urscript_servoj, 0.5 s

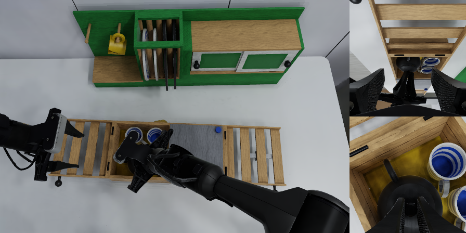R joints 53 115 -74 -4 22 -2, 287 84 83, 27 43 -86, 84 -54 0, 12. L joints 9 101 -62 -37 71 123, 299 233 150, -6 -58 -81, 100 -10 0, 70. Camera 137 -3 799, 35 -1 -94, -5 -100 0
servoj([0.9280, 2.0134, -1.2956, -0.0615, 0.3891, -0.0430]) # right
rq_move(223) # right
servoj([0.1585, 1.7635, -1.0903, -0.6439, 1.2310, 2.1440]) # left
rq_move(77) # left

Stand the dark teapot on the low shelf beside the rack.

servoj([0.9270, 2.0226, -1.2970, -0.0559, 0.3863, -0.0379]) # right
rq_move(183) # right
rq_move(75) # left
